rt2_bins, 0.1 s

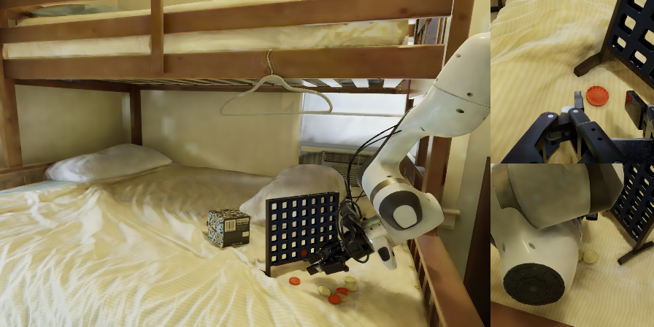R 603 -72 145, 68 43 -60, 57 -82 5, 48. Camera 189 596 572, 71 -68 -19, -69 -72 4

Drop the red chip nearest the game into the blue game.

0 128 128 125 130 128 126 119
